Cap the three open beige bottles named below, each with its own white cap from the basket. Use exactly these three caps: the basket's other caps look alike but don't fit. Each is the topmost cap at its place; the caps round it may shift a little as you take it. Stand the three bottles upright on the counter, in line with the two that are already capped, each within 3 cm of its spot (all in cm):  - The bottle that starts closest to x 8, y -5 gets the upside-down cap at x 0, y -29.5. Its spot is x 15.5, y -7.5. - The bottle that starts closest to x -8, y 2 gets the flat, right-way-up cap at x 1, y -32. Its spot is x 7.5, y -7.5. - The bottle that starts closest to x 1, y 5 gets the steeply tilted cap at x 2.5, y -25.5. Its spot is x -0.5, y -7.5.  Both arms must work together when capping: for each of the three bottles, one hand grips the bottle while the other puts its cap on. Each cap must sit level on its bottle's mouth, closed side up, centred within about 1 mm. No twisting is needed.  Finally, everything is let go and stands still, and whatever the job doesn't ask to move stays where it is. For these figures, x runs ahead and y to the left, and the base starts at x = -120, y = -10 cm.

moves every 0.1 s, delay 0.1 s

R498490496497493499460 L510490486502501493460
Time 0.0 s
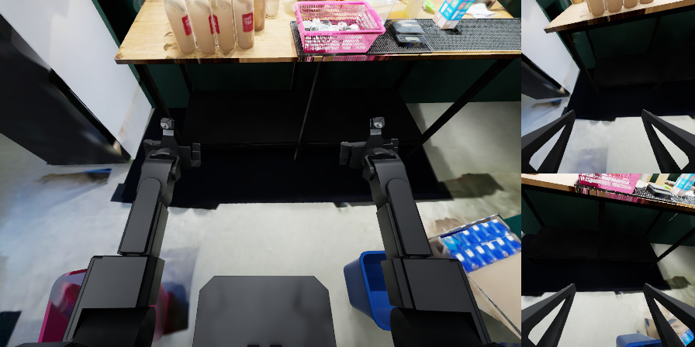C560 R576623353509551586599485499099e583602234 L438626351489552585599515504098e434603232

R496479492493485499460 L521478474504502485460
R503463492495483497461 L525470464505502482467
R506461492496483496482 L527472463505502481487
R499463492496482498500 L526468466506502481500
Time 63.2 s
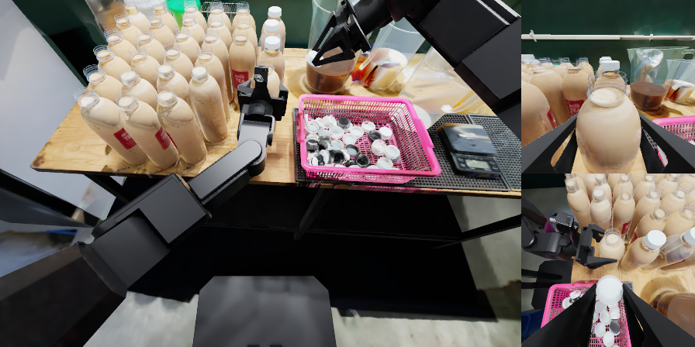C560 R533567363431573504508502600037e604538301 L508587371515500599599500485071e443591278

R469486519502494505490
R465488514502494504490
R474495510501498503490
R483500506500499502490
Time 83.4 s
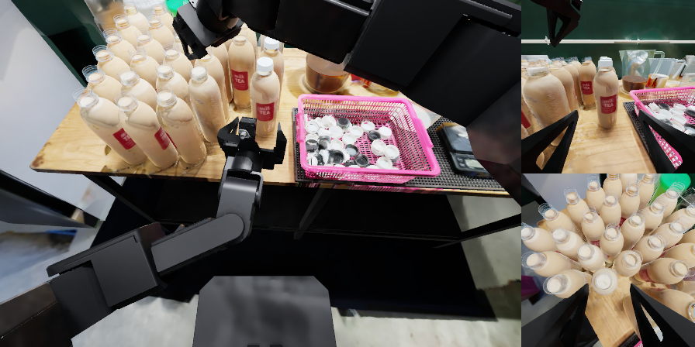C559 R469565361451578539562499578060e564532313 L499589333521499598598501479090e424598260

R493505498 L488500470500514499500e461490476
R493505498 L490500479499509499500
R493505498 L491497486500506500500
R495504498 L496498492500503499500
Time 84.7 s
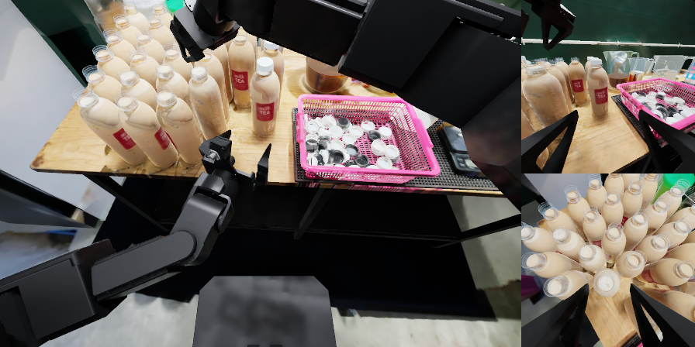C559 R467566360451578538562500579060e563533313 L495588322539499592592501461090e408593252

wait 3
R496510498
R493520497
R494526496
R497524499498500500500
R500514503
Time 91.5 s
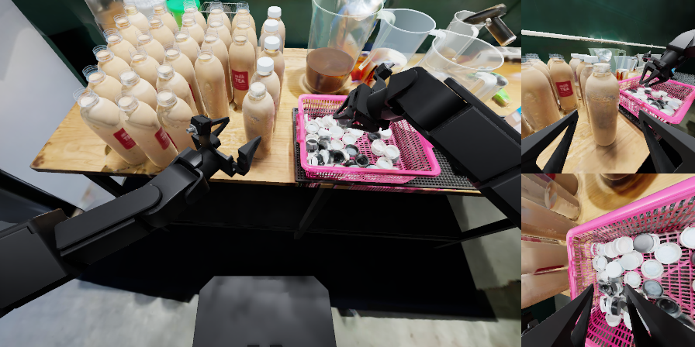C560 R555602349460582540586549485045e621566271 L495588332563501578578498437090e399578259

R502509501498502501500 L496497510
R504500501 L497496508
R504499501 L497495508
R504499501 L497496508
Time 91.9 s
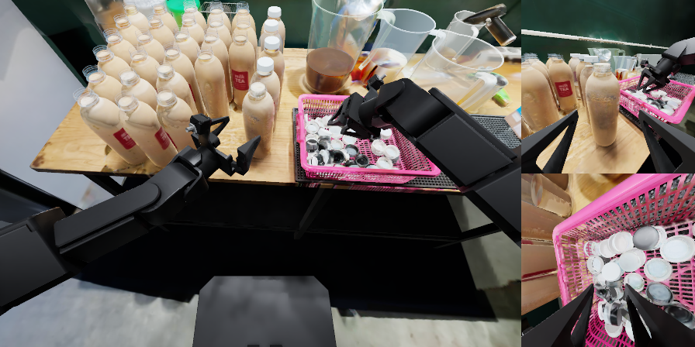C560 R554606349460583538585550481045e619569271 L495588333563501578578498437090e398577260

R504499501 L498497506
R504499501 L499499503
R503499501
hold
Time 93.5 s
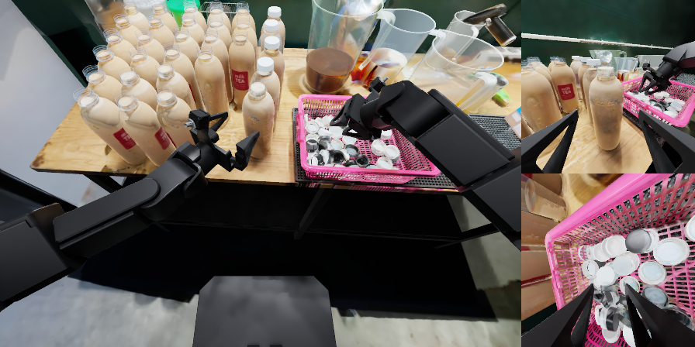C560 R556608350460583539584550478045e618570271 L494587335563500578578499437090e398576261

R497502498
R499501499
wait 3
R497503501499503493500 L507501512
R495505502498505485500 L514501525
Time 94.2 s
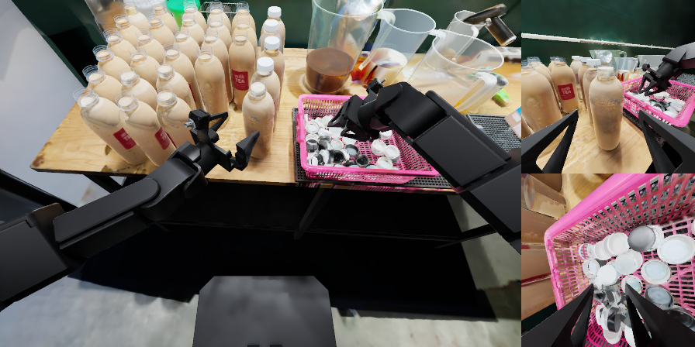C560 R556610349462584538584549475045e617570272 L494587335563500578578500437090e399577262

R486501504499503482500 L520501531501499500500
R484491510501503483500 L526500526
R485495508500502485500 L521503519
R487499506499502487500 L517504515
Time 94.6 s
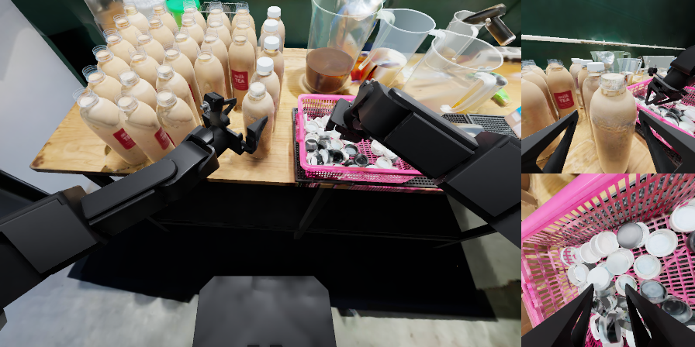C559 R550615348486592536590527466045e608569280 L496588345561499579579501439090e402580266

R497499509501502492500 L512504508
R500498509502500497500 L509504504
R503498506 L506503501
R504497506 L505503500
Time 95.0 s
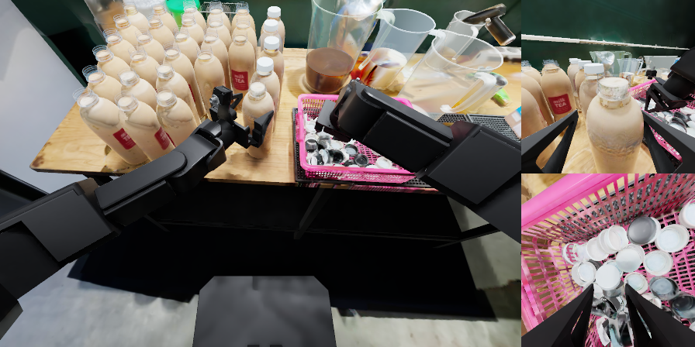C559 R547616348494593535592519465045e602567286 L499588348561499579579501439090e405580270

R503496506 L506503499
R503496506 L506503499
R503496505 L505502498
R502496505 L503500498
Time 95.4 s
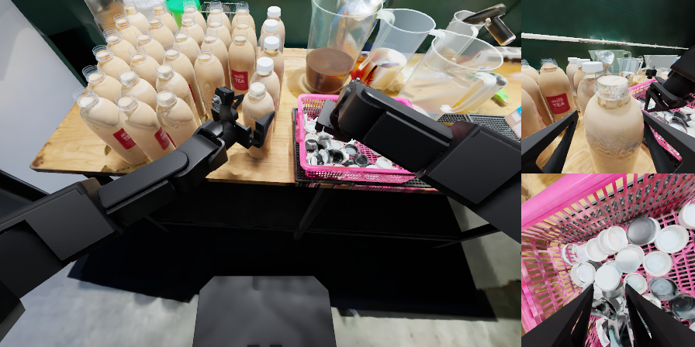C559 R547616348494594535592519465045e602567286 L500589348562499579579501438090e406581270

R502496505 L502500499
R502497504 L502500499
R501498503
hold
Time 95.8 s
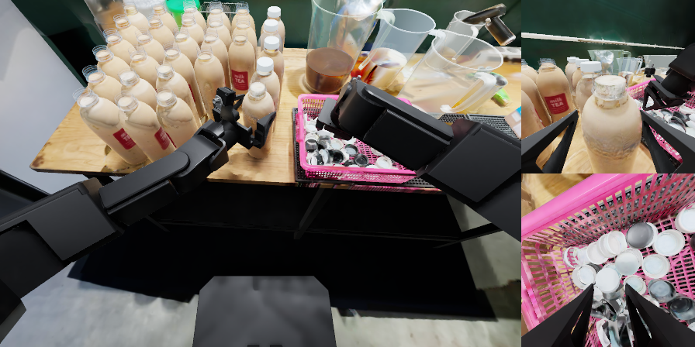C559 R547615349494593536592519465045e602567286 L501589348562499579579500438090e406581270

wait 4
R498503502
R497505504499501500500
R497508505
R498509505
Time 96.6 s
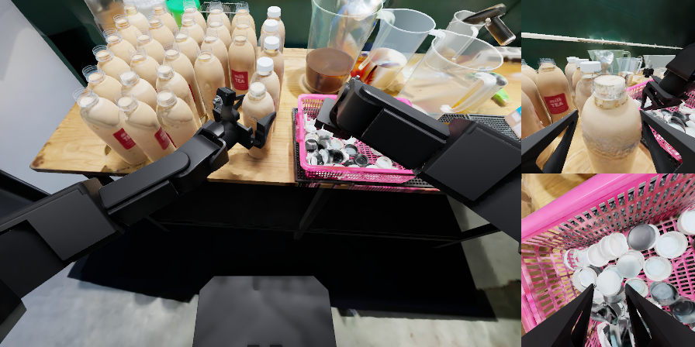C559 R547616351495593536592519464045e601567287 L501589348562499579579500438090e406581270

R501508503
R501509500
R501507499
R501507498
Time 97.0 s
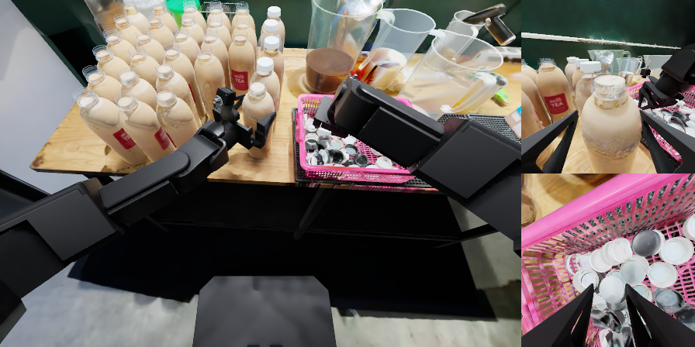C559 R547616353495593537592519465045e600568287 L501589348562499579579500438090e406581270

R501507497
R501507497
R501506497
R501506497
R501505498
R501504498
R501504498
R501504498
R501504498
R501503498
R500504498
R500503498
R500503498
R500503498
R500503498
R501503498 L500500500500500501490
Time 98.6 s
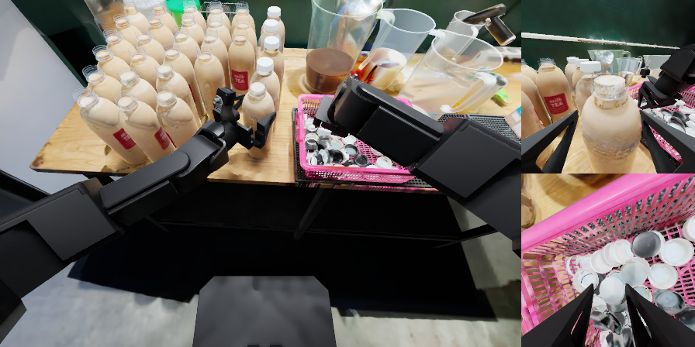C559 R547617353495593537591519464045e600568288 L501589348562499579579500438090e406581270

R502503497 L500500500500500501490
R502503497499500500496 L500500500500501500493
R502503497
R502503498 L498500501
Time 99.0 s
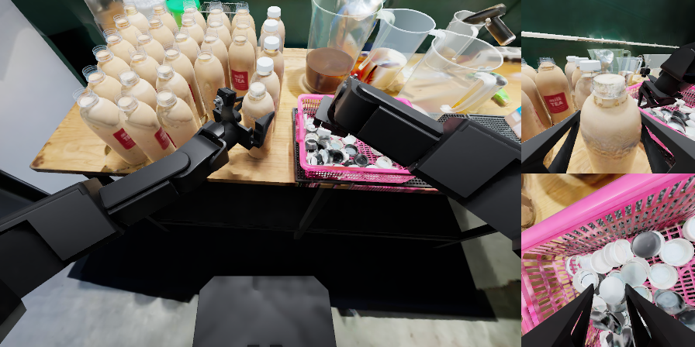C559 R547617353495593537591519464044e600568288 L501590348562500578578500438080e406581270

R502503498 L498499501
R502503498
R502502498
R502502497500500499481 L499500500500500500469
R502503498500500499481 L500500500500500500469
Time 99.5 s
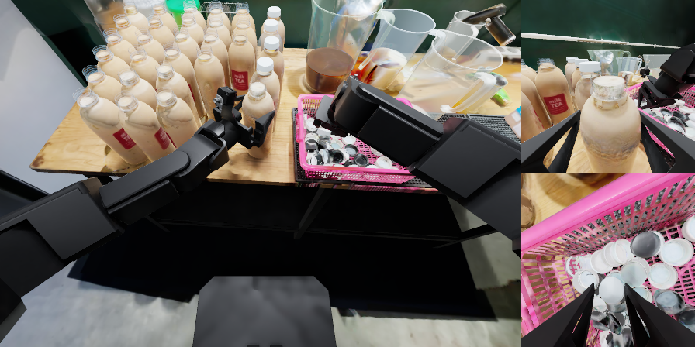C559 R547617353496593537591519463039e600568288 L501589348563500578578501437077e406581270

R499503497499498500490 L499501500500499500478
R496502496 L499501500500499500479
R496501496 L499501500500500500479
R496501495
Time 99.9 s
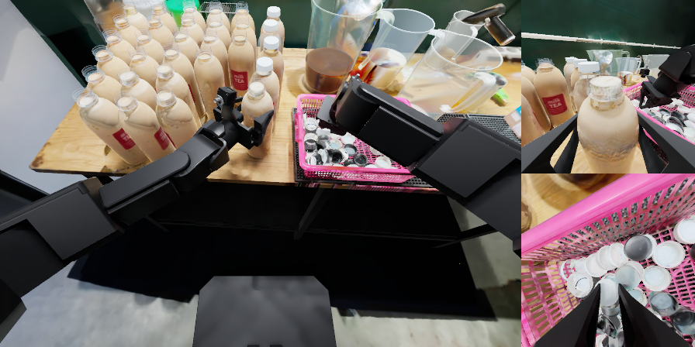C559 R549617354497593537591518462025e600568287 L501589348563500578578501437071e406581270

R496501495
R496501495
R496501496
R496501495
R496501495
R496501495
R496501495
R496501495
R496501495
R496501496
R496501495
R496501495
R496501496
R497496497
R499491499
R498486499500498501508
R497480500501498501508
R496479501502498501522
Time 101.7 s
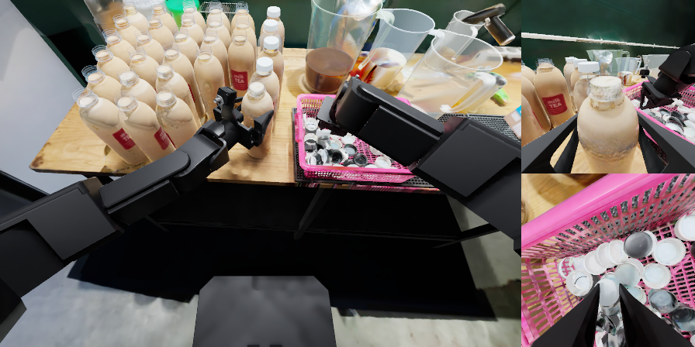C559 R548617352496594534591517462030e600567288 L501589348563500578578501437071e406581270

R498479503504498501518
R500480506504498500510
R501481506504499500500
R503481507504499500500
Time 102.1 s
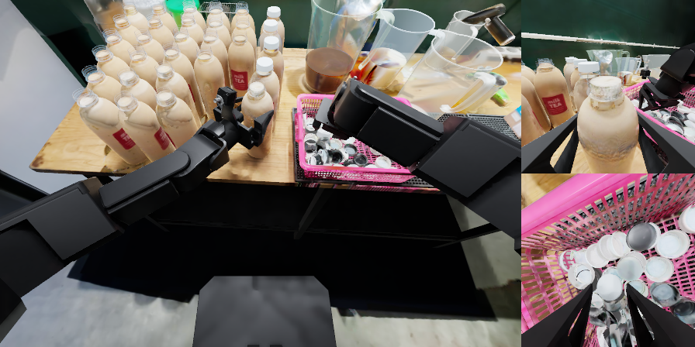C559 R547617351496594533591517463049e600567288 L501589348563500578578501437071e406581270

R502482507504499501500
R502482508504499501500
R502482507504499501500
R502486506503499500500
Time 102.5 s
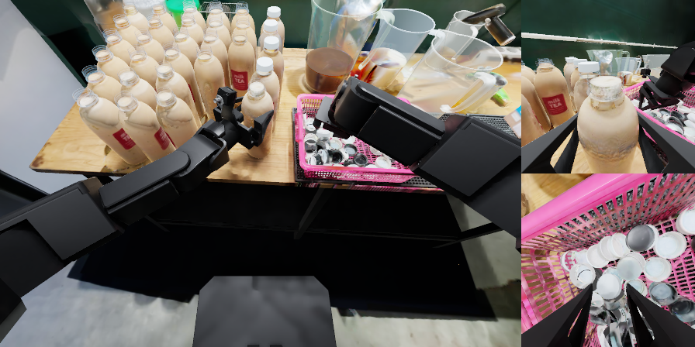C559 R547615351496594534591517463049e600566288 L501589348563500578578501437071e406581270

R501493503
R500497501
hold
hold
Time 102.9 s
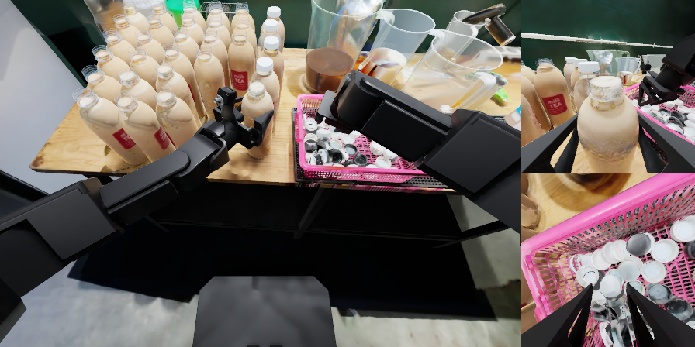C559 R547612353496593536592518464049e601564289 L501589348563500578578501437071e406581270

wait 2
R500500500500494501500
R499500501499489501500
R502500501498484500500
R501501502497480500500
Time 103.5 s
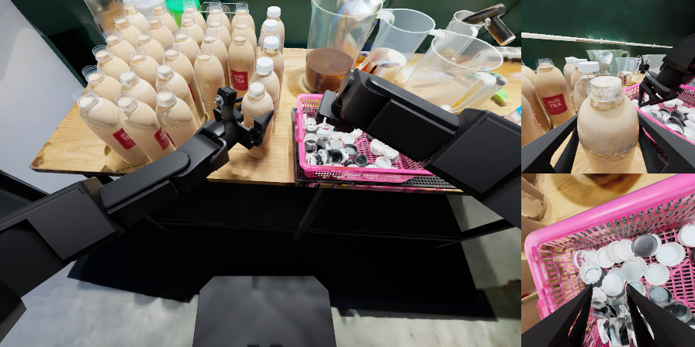C559 R546612352489593534595520476049e604563288 L501589348563500578578501437071e406581270

R504502502497480499500
R508505503496481499500
R508506503496481499500
R508505505497482499500
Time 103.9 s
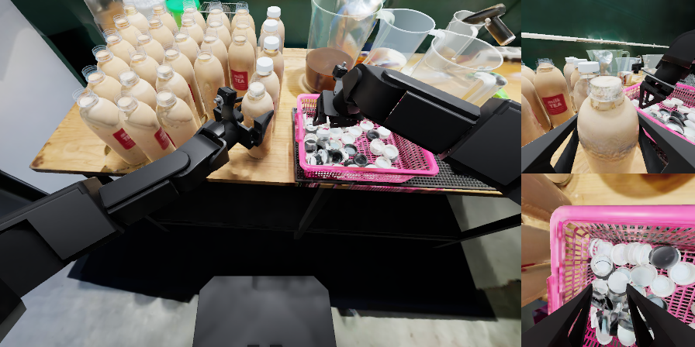C559 R543611352477594525597521509049e608557288 L501589348563500578578501437071e406581270

R508505505497482499500
R508505505496481499500
R508506505496481499500
R508506506497482500500e496494506
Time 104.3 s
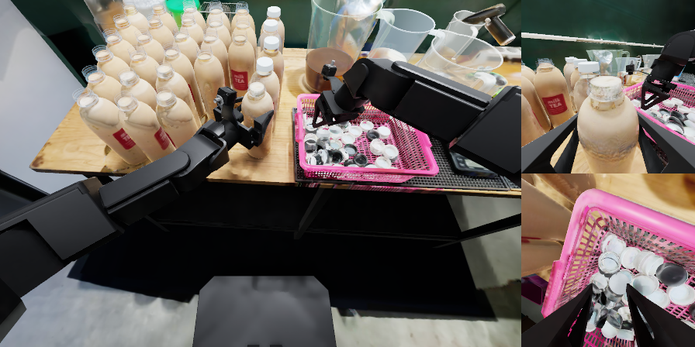C559 R543611352470595512589523540049e610552290 L501589348563500578578501437071e406581270

R507506506496482500500
R504506506496482500500
R502509507497486499500
R495512506497488500500
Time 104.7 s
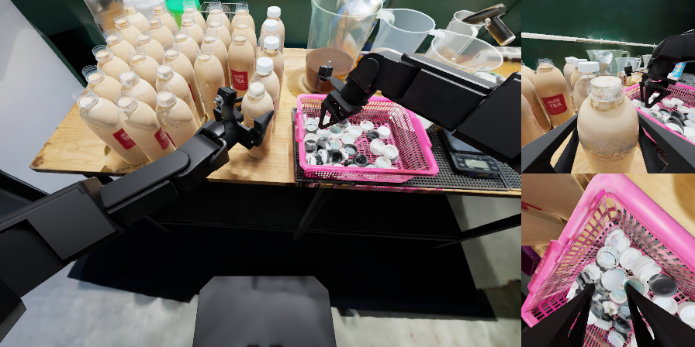C559 R546611352468595499574526563049e609549292 L501589348563500578578501437071e406581270

R493515502498493500500
R495515503
R496511502e493498506
R495509500e493497506
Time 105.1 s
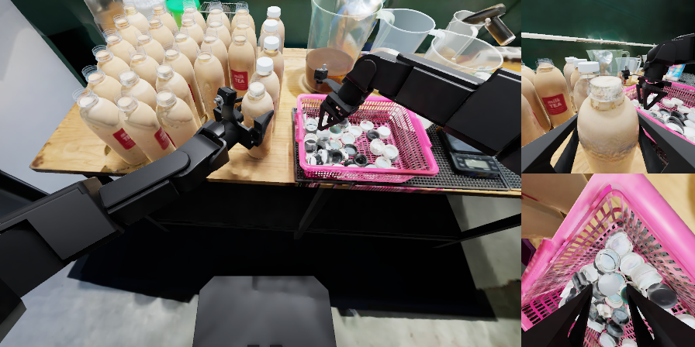C559 R546614353467594495568527568049e606549294 L501589348563500578578501437071e406581270

R496505500
R495502502
R495502502
R495502502
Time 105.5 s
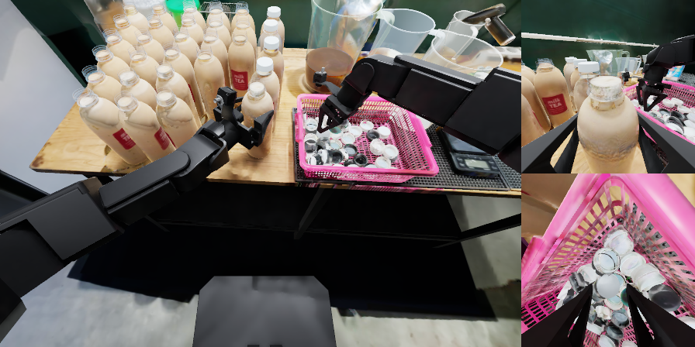C559 R546615353468595495568527568049e605548295 L501589348563500578578501437071e406581270

R495503501
R495502501
R498501500
hold
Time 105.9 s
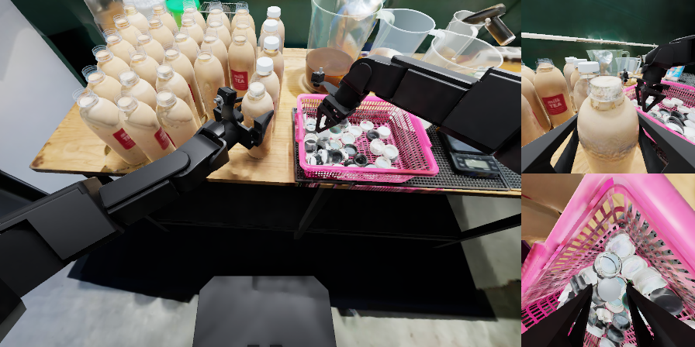C559 R545616353468595494568527568049e605548295 L501589348563500578578501437071e406581270

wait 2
R500504499
R500507498499501499500
R501509496
R500510495
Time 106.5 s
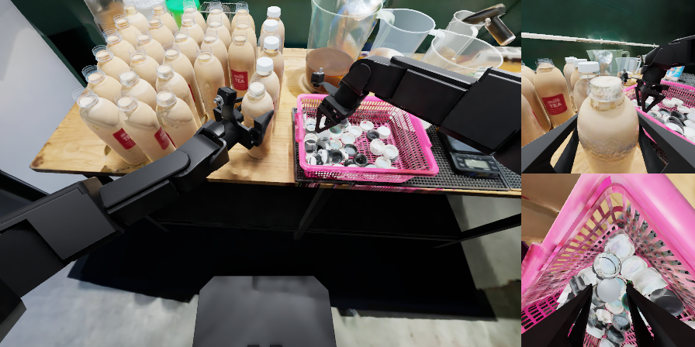C559 R545616353468595495569527568049e604548295 L501589348563500578578501437071e406581270

R499509495
R499507496
R499507496e499498501
R499506496e499498501
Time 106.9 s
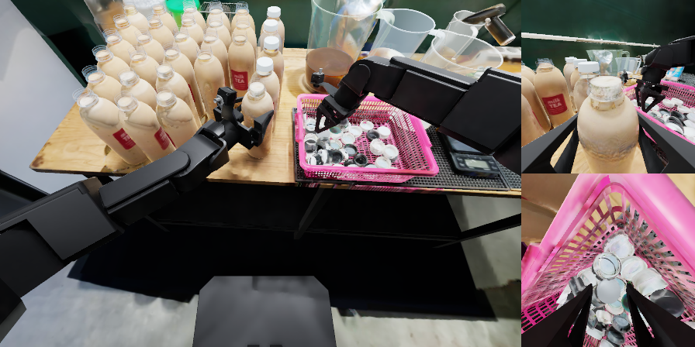C559 R545617353468595495569527568049e604548295 L501589348563500578578501437071e406581270

R501506495
hold
hold
hold
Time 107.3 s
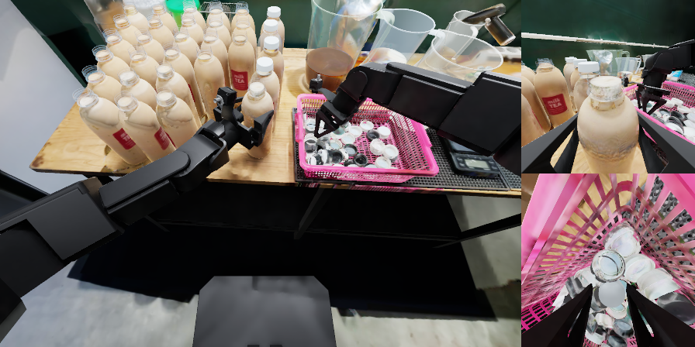C559 R545619351469595493569527568049e604548296 L501589348563500578578501437071e406581270

hold
hold
hold
hold
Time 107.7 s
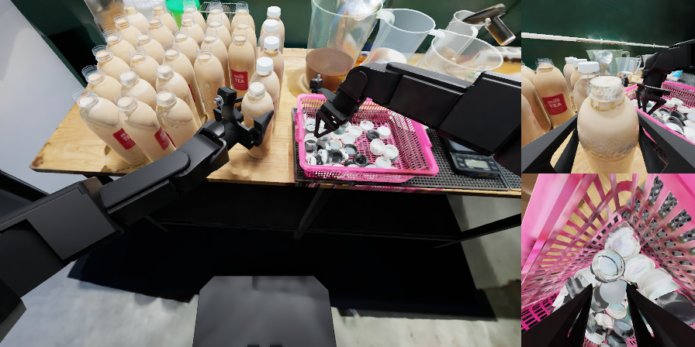C559 R545619351469595493569527567049e604548296 L501589348563500578578501437071e406581270

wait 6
R501501501
R502501502
R504502503500500500492
R505502504500500500492
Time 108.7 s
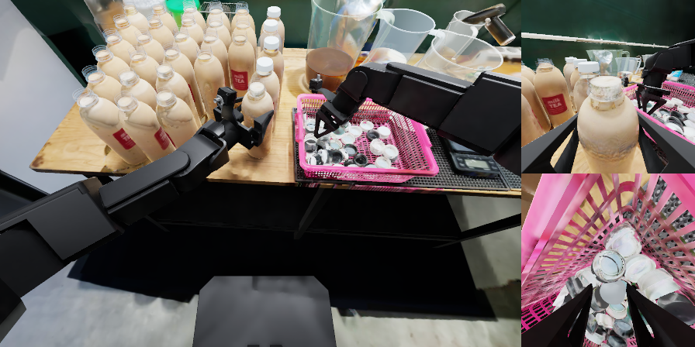C559 R545619351469595493568527568048e604548296 L501589348563500578578501437071e406581270

R505502504500501500478
R504502503500502500484
R502501502500501499488
R502501502500501499488
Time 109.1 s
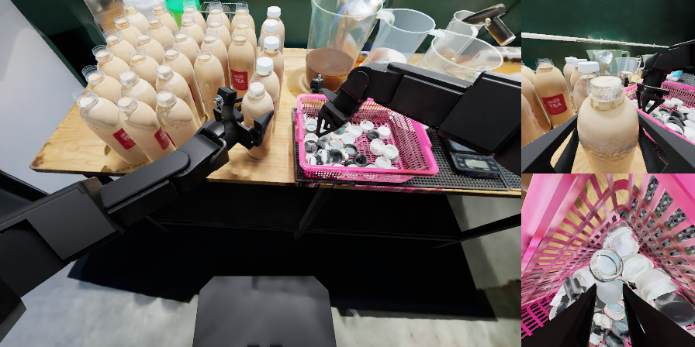C559 R545620352469595493568527568038e604548296 L501589348563500578578501437071e406581270

R502501502500501500488
R502501502
R502501501
R502501501
hold
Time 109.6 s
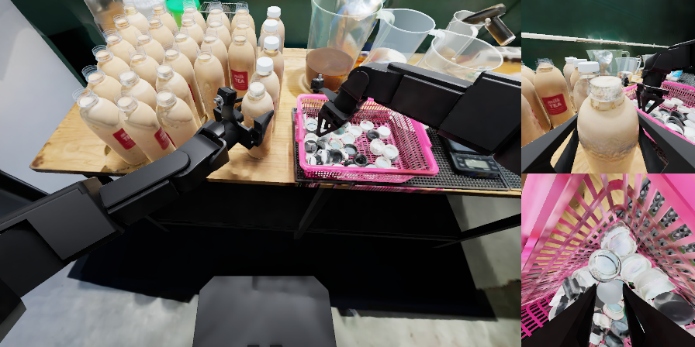C559 R546620352469595494568527568038e604548295 L501589348563500578578501437071e406581270

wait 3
R504489501
R507477501
R505456502505494506490
R506441501510488511490
R506438500511486512490
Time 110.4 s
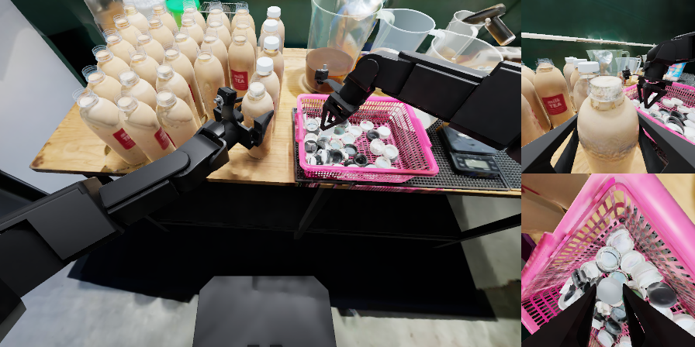C559 R547610352465594494564528572038e607544295 L501589348563500578578501437071e406581270

R503441498510486512490
R492449496510486512490
R487455496511486512490
R479462494511486512490
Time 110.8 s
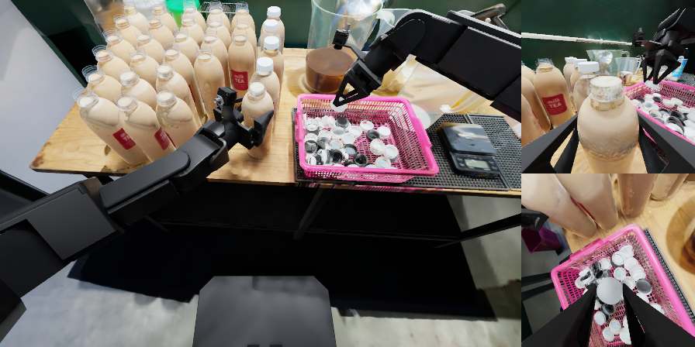C559 R547590353451587498543526586038e614537291 L501589348563500578578501437071e406581270

R475465494510486512490
R468469493510486512490
R462471494510486512490
R456475491510484511490
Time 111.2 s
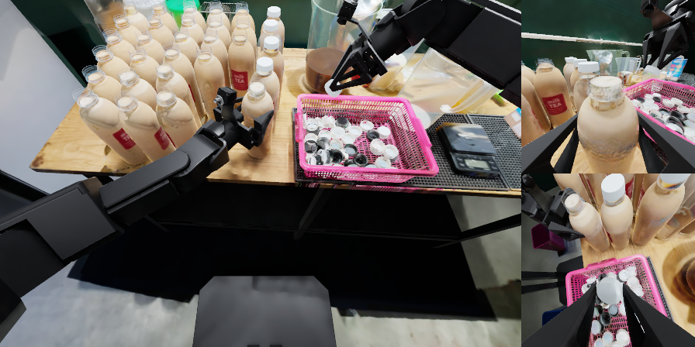C559 R539578351437578500524520595038e614536292 L501589348563500578578501437071e406581270

R454477491510485511490
R468483494507489508490
R470486494507490507490
R466486494508489508490
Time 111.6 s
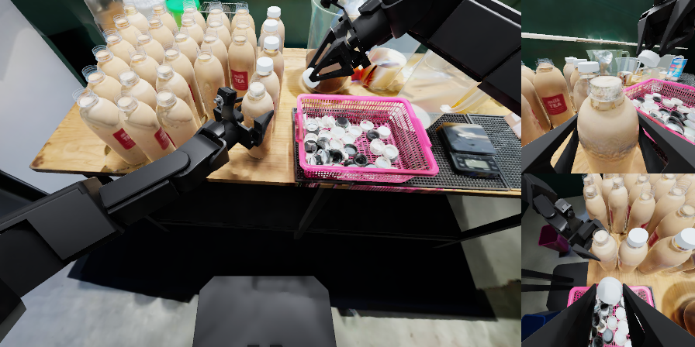C559 R526570349428569496505511599038e609538295 L501589348563500578578501437071e406581270

R468487495506490508490
R469495495504493506490
R473501496503495505490
R473501494503494505490
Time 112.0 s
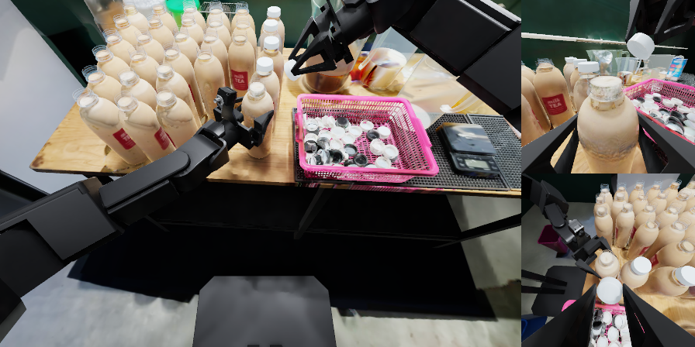C559 R515565348422563494494501600038e603539299 L501589348563500578578501437071e406581270

R479505494501496503490
R484509494
R487509495500498501490
R484509493500497502490
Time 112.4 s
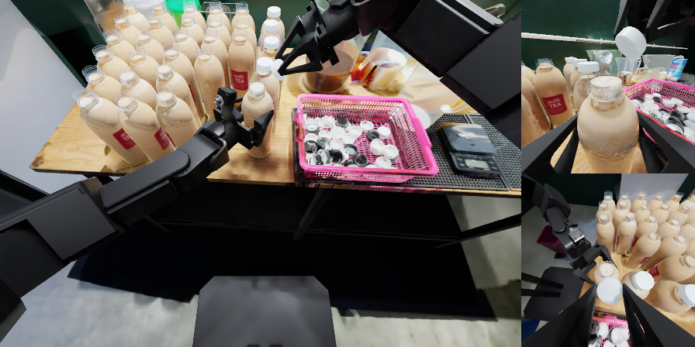C559 R509566348421561493491498600038e599541300 L501589348563500578578501437071e406581270

R484508494
R487507494
R489507495
R489507495500498501490
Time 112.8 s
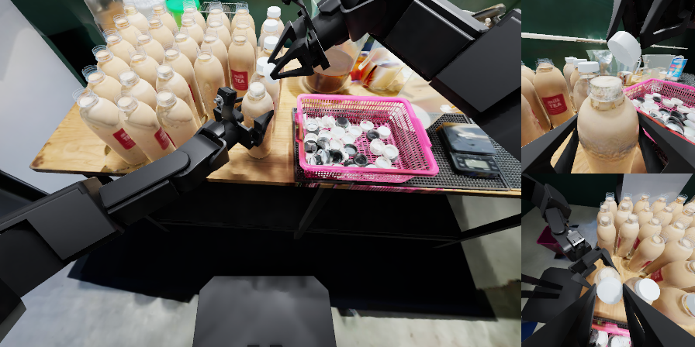C559 R506567347420560493489498599038e597543301 L501589348563500578578501437071e406581270

R487507494500497501490
R490506495
R493505495
R496505496
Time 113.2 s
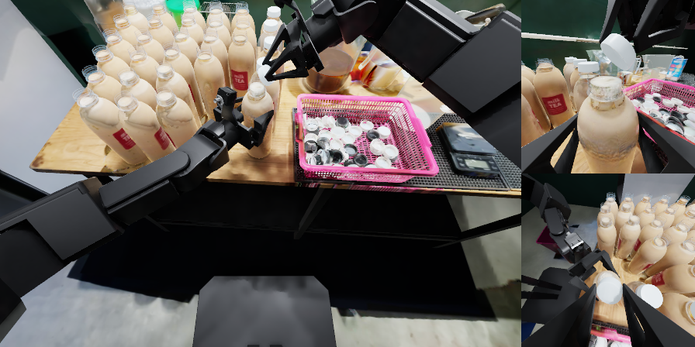C559 R503568347420560492488497599038e595544302 L501589348563500578578501437071e406581270

R496505496
R496505496
R496505496
R496504496
R496501497
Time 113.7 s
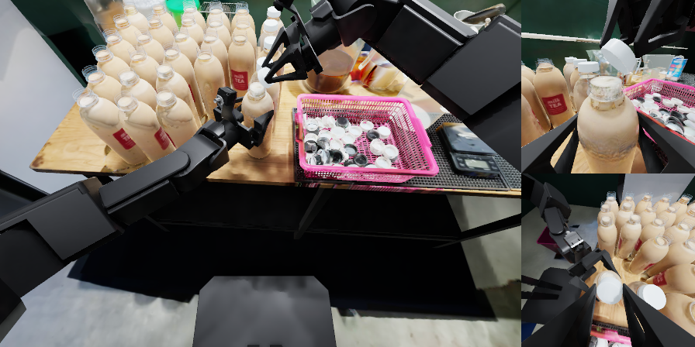C559 R503569346420560491488498599038e595545302 L501589348563500578578501437071e406581270

R498500498
hold
hold
R499500499497500496490
R498499499494500491490
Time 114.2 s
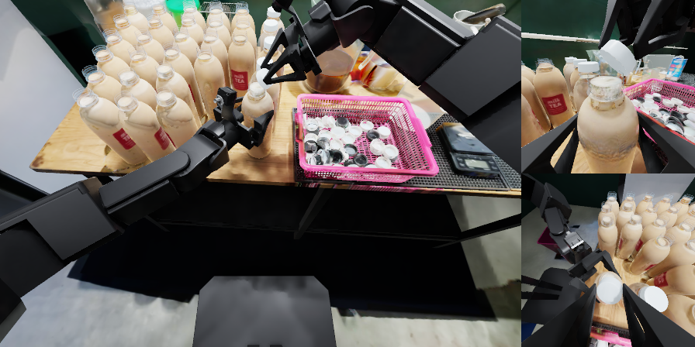C559 R502569346420560491488499599038e594544302 L501589348563500578578501437071e406581270

R496497499492500489490
R497493503494501489490
R499494505494501488490
R500497504493501488490
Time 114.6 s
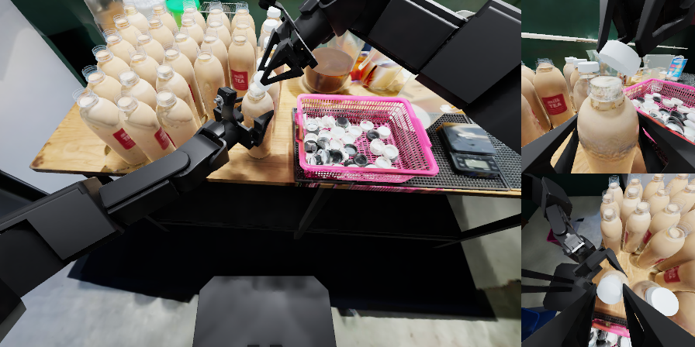C559 R501569345430569484489512599038e591539305 L501589348563500578578501437071e406581270

R499497505493501488490
R499495504493501489490
R499498505497501493490
R499500505e494483504
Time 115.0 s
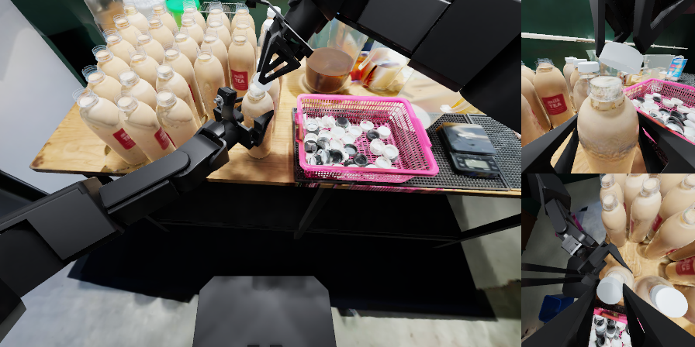C559 R500569344440577476492523597038e586532308 L501589348563500578578501437071e406581270

R501501504e498487502
R505499505
R504498504
R503497504
